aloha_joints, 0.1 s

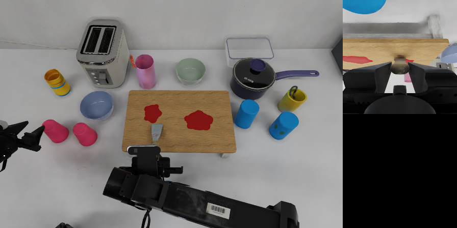R joints 74 108 98 -64 44 68, 233 51 162, 71 -1 -70, 1 100 0, 28. L joints 43 71 56 -32 48 38, 318 422 197, 84 -23 -49, 26 97 -1, 55. Camera 43 -12 789, 47 1 -88, 1 -100 -1
[0.759, 1.247, 0.976, -0.552, 0.841, 0.665, 0.63, 1.287, 1.892, 1.714, -1.123, 0.764, 1.182, 0.32]

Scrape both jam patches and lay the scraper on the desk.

[0.759, 1.247, 0.976, -0.552, 0.841, 0.665, 0.64, 1.258, 1.900, 1.721, -1.102, 0.752, 1.137, 0.00]
